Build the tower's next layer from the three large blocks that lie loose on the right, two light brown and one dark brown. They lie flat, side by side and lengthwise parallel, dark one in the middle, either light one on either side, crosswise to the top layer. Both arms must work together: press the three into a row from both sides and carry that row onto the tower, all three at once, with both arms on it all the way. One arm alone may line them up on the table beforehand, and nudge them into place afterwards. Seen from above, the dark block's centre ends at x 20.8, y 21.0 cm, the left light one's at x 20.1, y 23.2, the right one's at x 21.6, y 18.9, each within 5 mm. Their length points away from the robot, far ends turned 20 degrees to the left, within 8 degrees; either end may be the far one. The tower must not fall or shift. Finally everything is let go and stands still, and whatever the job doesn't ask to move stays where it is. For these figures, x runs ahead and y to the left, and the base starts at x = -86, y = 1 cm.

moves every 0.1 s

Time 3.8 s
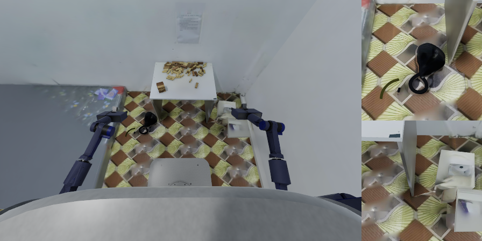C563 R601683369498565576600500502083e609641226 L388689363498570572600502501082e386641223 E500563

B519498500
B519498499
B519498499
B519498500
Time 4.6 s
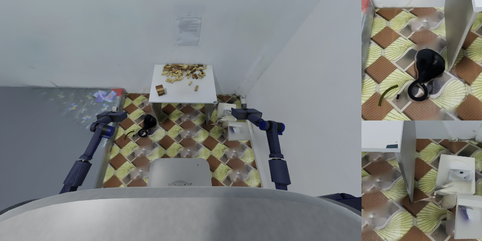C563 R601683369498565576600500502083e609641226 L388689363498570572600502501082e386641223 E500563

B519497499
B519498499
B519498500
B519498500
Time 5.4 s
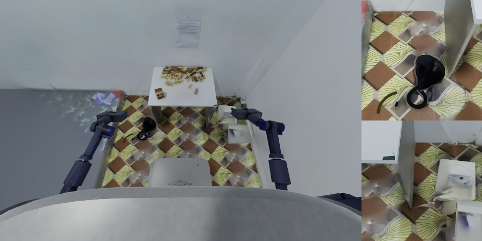C563 R601683369498565576600500502083e609641226 L388689363498570572600502501082e386641223 E500563

B519498500
B519498499
B519498499
B519498500
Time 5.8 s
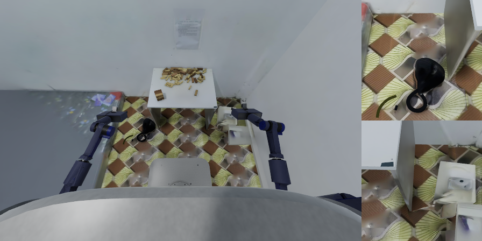C563 R601683369498565576600500502083e609641226 L388689363498570572600502501082e386641223 E500563

B519498500
B519498499
B519498499
B519498500
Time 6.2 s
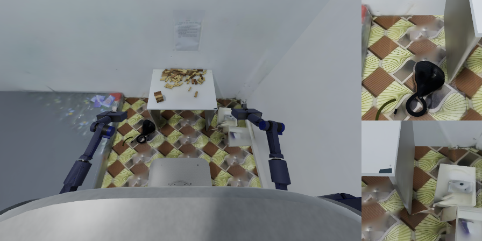C563 R601683369498565576600500502083e609641226 L388689363498570572600502501082e386641223 E500563

B519498500
B519498500
B519497499
B519497499
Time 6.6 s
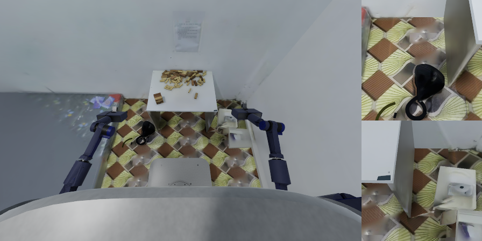C563 R601683369498565576600500502083e609641226 L388689363498570572600502501082e386641223 E500563

B519497500
B520498500
B520498499
B520498499
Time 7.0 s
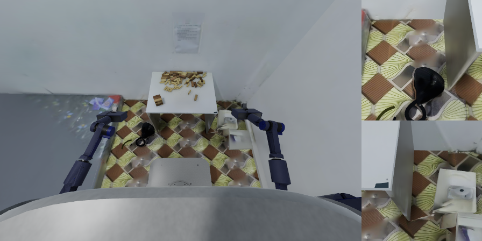C563 R601683369498565576600500502083e609641226 L388689363498570572600502501082e386641223 E500563

B519498500
B519498500
B519498499
B519498499
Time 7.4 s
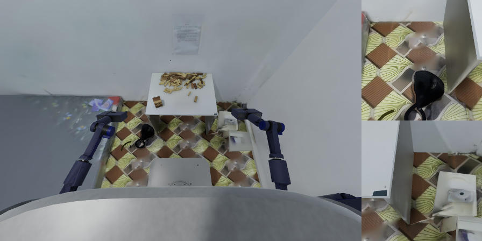C563 R601683369498565576600500502083e609641226 L388689363498570572600502501082e386641223 E500563

B519498500
B519498500
B519498500
B519498499
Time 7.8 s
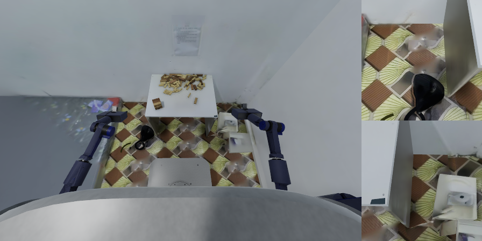C563 R601683369498565576600500502083e609641226 L388689363498570572600502501082e386641223 E500563

B519498499
B519498500
B519498500
B519498499
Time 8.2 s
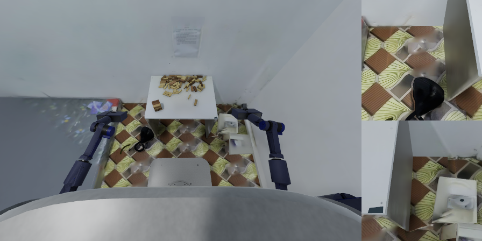C563 R601683369498565576600500502083e609641226 L388689363498570572600502501082e386641223 E500563

B519498499
B519498500
B519498500
B519497499
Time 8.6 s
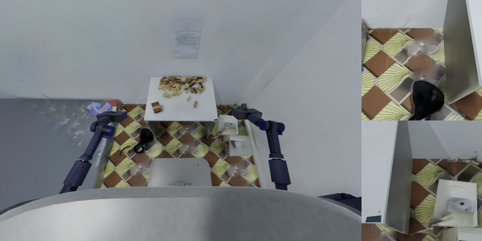C563 R601683369498565576600500502083e609641226 L388689363498570572600502501082e386641223 E500563

B519497499
B519497500
B519498500
B519498500
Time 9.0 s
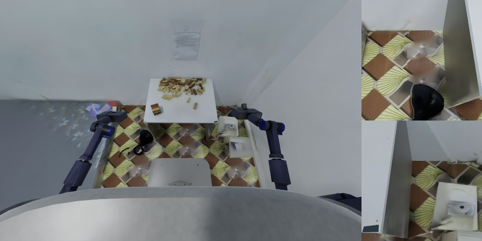C563 R601683369498565576600500502083e609641226 L388689363498570572600502501082e386641223 E500563

B519498499
B519498499
B519498499
B519498500
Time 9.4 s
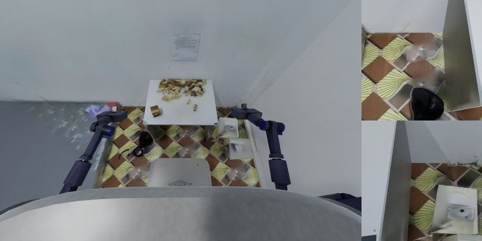C563 R601683369498565576600500502083e609641226 L388689363498570572600502501082e386641223 E500563

B519498500
B519498499
B519498499
B519498500
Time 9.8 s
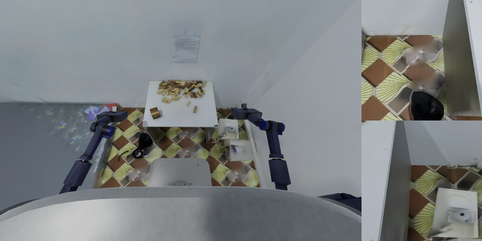C563 R601683369498565576600500502083e609641226 L388689363498570572600502501082e386641223 E500563

B519498500
B519498499
B519498500
B520498500
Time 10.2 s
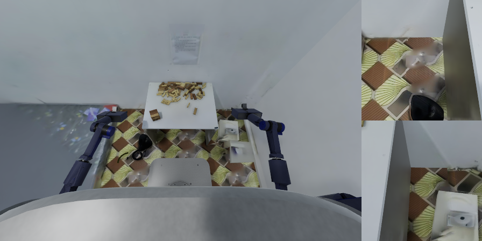C563 R601683369498565576600500502083e609641226 L388689363498570572600502501082e386641223 E500563

B519498499
B520498499
B519498500
B519498500
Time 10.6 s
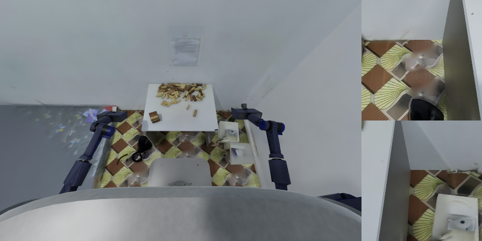C563 R601683369498565576600500502083e609641226 L388689363498570572600502501082e386641223 E500563

B519498499
B514498499
B509498500
B505499500
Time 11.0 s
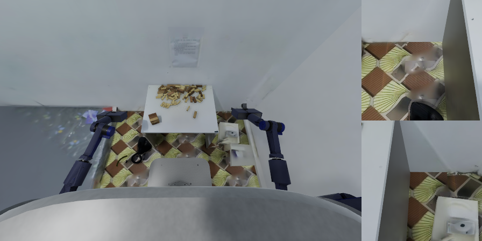C563 R601683369498565576600500502083e609641226 L388689363498570572600502501082e386641223 E500563

hold
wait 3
B506499500
B511499500
B516499500
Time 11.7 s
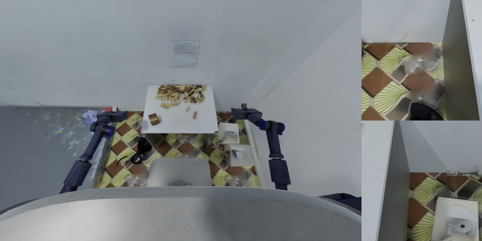C563 R601683369498565576600500502083e609641227 L388689363498570572600502501082e386641223 E500563

B518499500
B519499500
B519499500
B519499500
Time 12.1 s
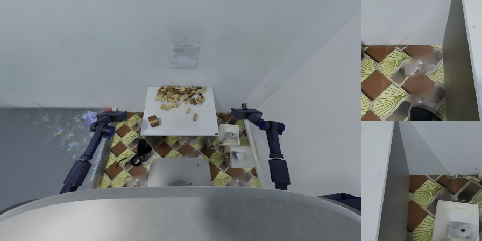C563 R601683369498565576600500502083e609641226 L388689363498570572600502501082e386641223 E500563

B519499500
B519499500
B519499500
B519499500
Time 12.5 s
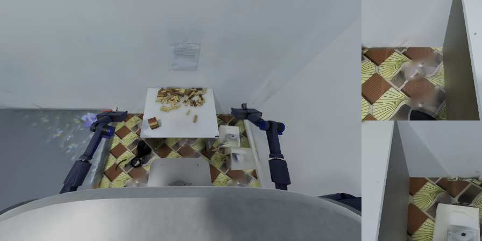C563 R601683369498565576600500502083e609641226 L388689363498570572600502501082e386641223 E500563

B519499500
B519499500
B519499500
B519499500
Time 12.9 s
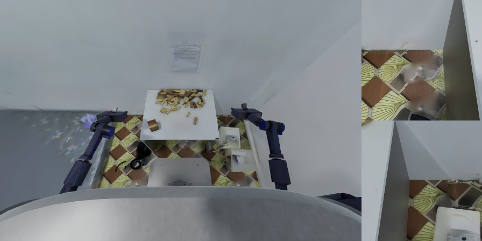C563 R601683369498565576600500502083e609641226 L388689363498570572600502501082e386641223 E500563

B519498500
B519498500
B519499500
B519499500
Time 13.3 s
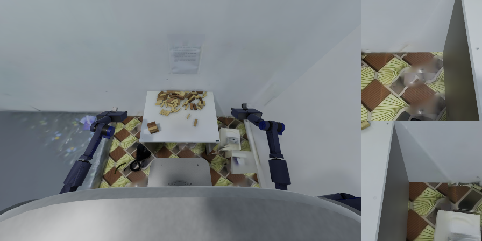C563 R601683369498565576600500502083e609641226 L388689363498570572600502501082e386641223 E500563

B519499500
B519499500
B519499499
B519499499
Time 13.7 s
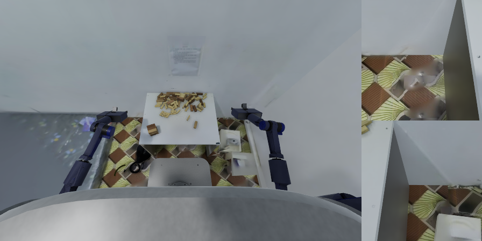C563 R601683369498565576600500502083e609641226 L388689363498570572600502501082e386641223 E500563

B519499500
B519499500
B519499500
B519499500
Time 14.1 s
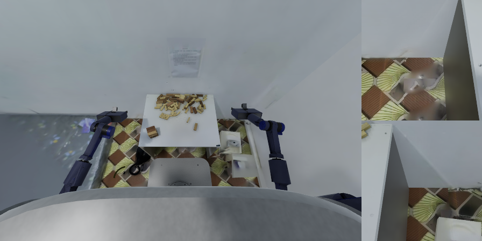C563 R601683369498565576600500502083e609641226 L388689363498570572600502501082e386641223 E500563

B519499500
B519499500
B519499500
B519499500
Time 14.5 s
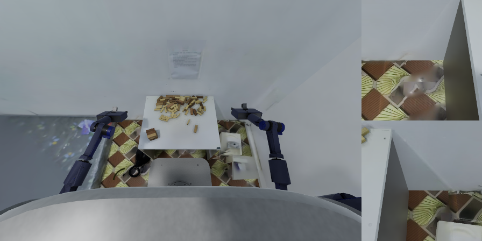C563 R601683369498565576600500502083e609641226 L388689363498570572600502501082e386641223 E500563

B520499500
B520499500
B519499500
B519499500
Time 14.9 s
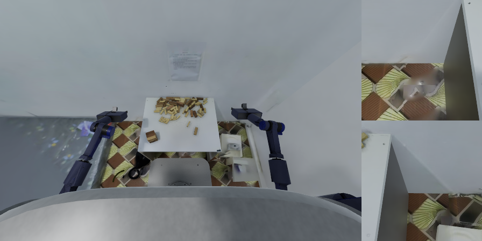C563 R601683369498565576600500502083e609641226 L388689363498570572600502501082e386641223 E500563

B519499500
B519499500
B519498500
B519498500
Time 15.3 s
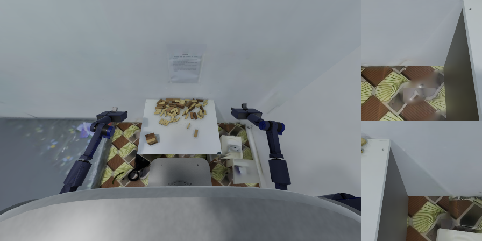C563 R601683369498565576600500502083e609641226 L388689363498570572600502501082e386641223 E500563

B519499500
B519499500
B519499500
B519499500
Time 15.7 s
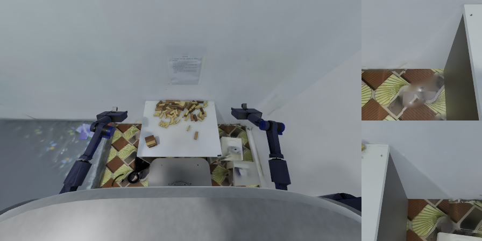C563 R601683369498565576600500502083e609641226 L388689363498570572600502501082e386641223 E500563

B519499500
B519499500
B519499500
B519499500
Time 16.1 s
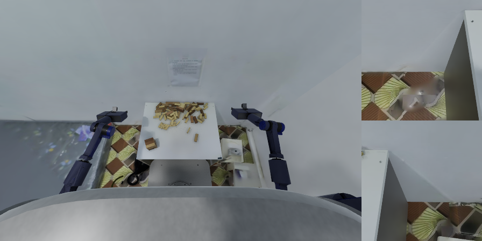C563 R601683369498565576600500502083e609641226 L388689363498570572600502501082e386641223 E500563

B519499500
B519499499
B519499499
B519499500
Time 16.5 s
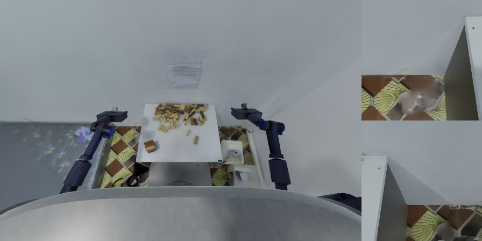C563 R601683369498565576600500502083e609641226 L388689363498570572600502501082e386641223 E500563

B519499500
B519499500
B519499500
B519499500
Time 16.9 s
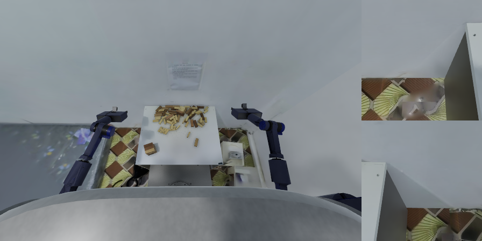C563 R601683369498565576600500502083e609641226 L388689363498570572600502501082e386640223 E500563

B519499500
B519499500
B519499500
B520499500
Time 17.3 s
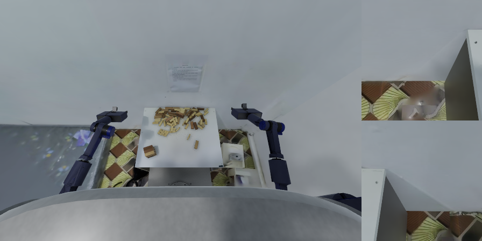C563 R601683369498565576600500502083e609641226 L388689363498570572600502501082e386640223 E500563

B520499500
B519498500
B519498500
B519499500
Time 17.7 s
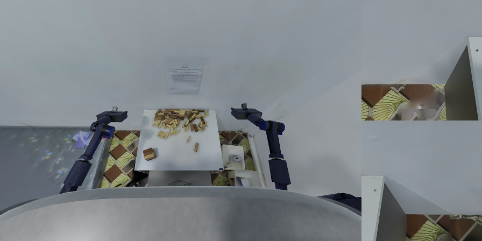C563 R601683369498565576600500502083e609641226 L388689363498570572600502501082e386640223 E500563

B519499500
B519499500
B514499500
B509499500
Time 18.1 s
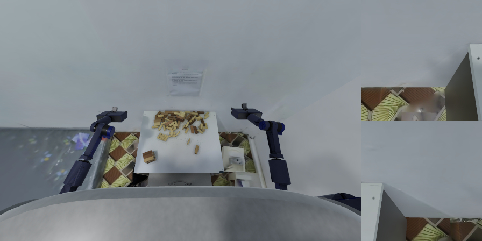C563 R601683369498565576600500502083e609641226 L388689363498570572600502501082e386640222 E500563

hold
hold
hold
hold
R489504497498493498484 L505500492499503500484
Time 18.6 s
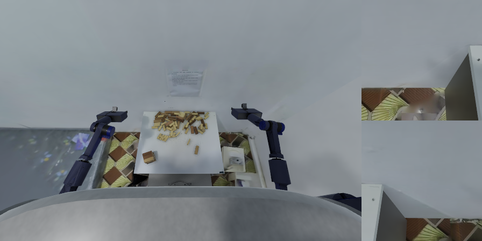C563 R601683369498565576600500502083e609641226 L388689363498570572600502501082e386640223 E500563

R479507494497485495484 L510501485499506501484
R469511491495478493491 L516503475498511502492
R461514489494473492500 L520504468497514502500
R460514490494473492500 L522504464496515502500
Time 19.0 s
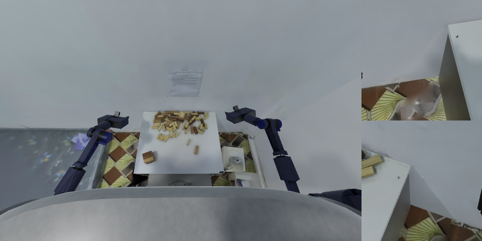C563 R586688365480572567592491537067e623638232 L395690352509572569598504483068e379639214 E500563

R460514489494472491500 L524505461496517502500
R460513489494472491500 L524505460496517502500
R460514489494472491500 L525505460496517502500
R460514490494473492500 L525504461496516502500
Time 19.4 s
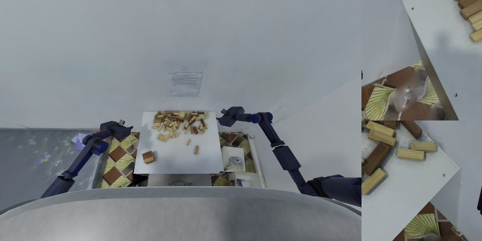C563 R569695359466581548566484573067e629633245 L407691335523576560591506458068e368634206 E500563

R459513490494473492500 L524505460496516502500
R459513490494472492500 L524504460496517502500
R459513489494472492500 L524504461496517502500
R460514489493473491500 L524504461496517502500
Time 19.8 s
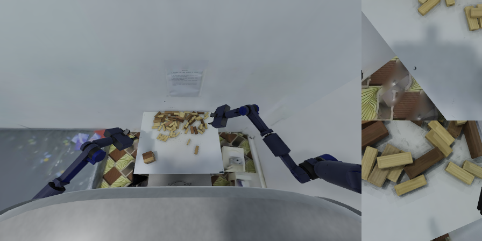C563 R554700354462588527533485593067e625630259 L416693321533580550579505439068e360630203 E500563

R458513490494472491500 L524504460496517502500
R459513490494473492500 L524504462496516502500
R458512490494473492500 L524504460496516503500
R461514491494473492500 L525504460496517503500
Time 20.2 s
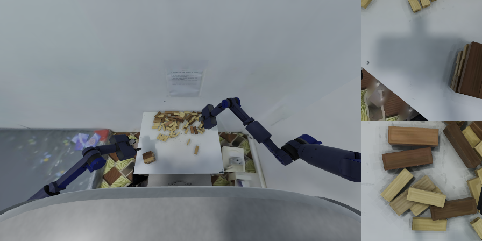C563 R535708348469595501484494599067e607624277 L429695302542584534558503419068e353627202 E500563

R467517491494474491500 L524504462496517502500
R478523495497485495500 L524503463496517502500
R487530498499497499500 L525503461496517502500
R495520499 L514502478498509501500
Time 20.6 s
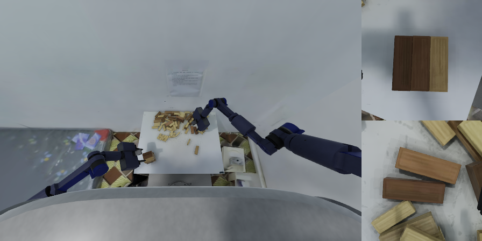C563 R527718346476597491466500594067e592618285 L439696286546587518537500407067e351626204 E500563

R497503500 L502501496
hold
hold
hold
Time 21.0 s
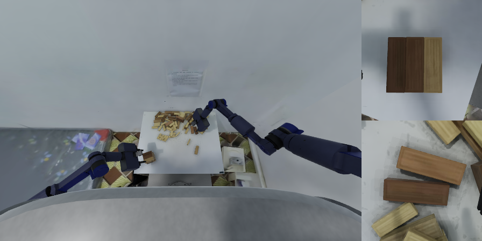C563 R527719346476597491466500594067e591618285 L439696285546587518536500407067e351626204 E500563

R508513501500504500515
R517525502500509500515
R514529502500507500507
R507530500500503500500
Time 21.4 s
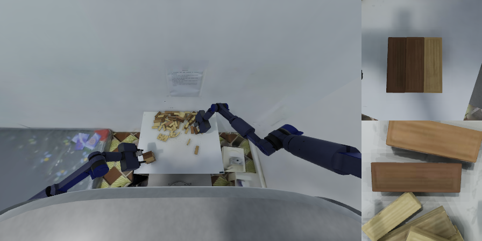C563 R532729346475597493474500597082e590619285 L439696285546587518536500407067e351626204 E500563

R502516500
R499502501
hold
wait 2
R500506501
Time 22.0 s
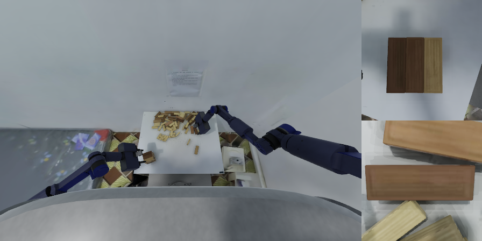C563 R532732346475597493475500597082e587618286 L439696285546587518536500407067e351626204 E500563

R501513502
R500512501
R499509501
R500504501500500500474
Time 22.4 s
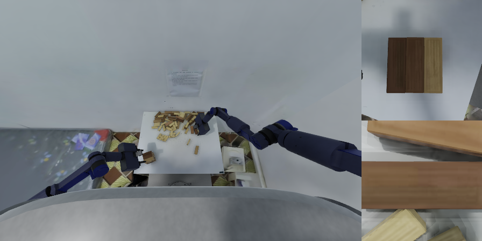C563 R532736347475597493475500597076e582614289 L439696285546587518536500407067e351626204 E500563

R499500500500500500474
R500500500500500500485
R500500500500500500491
R500500500500500500491
R500500500500500500491
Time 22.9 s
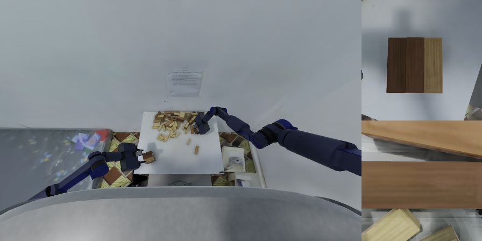C563 R532736347475597494475500597065e582614289 L439696285546587518536500407067e351626204 E500563

R501484501
R500468500
R490467487
R482470473500498500490
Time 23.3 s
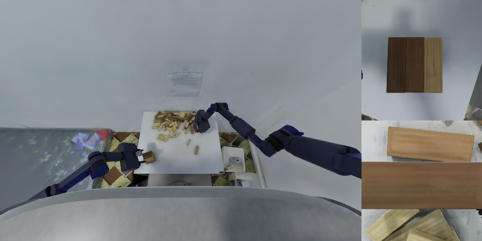C563 R529723345474597494475499597065e592621282 L439696285546587518536500407067e351626204 E500563

R473486462499497500490
R463498454500496500490
R462504452500497500490
R460502451500497500490
